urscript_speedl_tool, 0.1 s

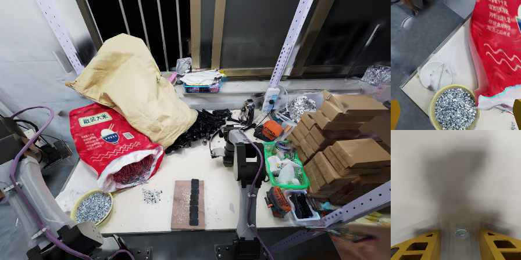R 178 814 522, 0 100 -3, 12 3 99, 29. L -502 472 312, -42 79 44, 72 0 69, 93. Camera 827, -1 72 69, 100 1 0

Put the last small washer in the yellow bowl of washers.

speedl(in_tool([0.001, 0.012, 0.001, 0.00, 0.00, 0.00]), a=5) # right
rq_move(246) # right
speedl(in_tool([0.000, 0.000, 0.000, 0.00, 0.00, 0.00]), a=5) # left
rq_move(0) # left
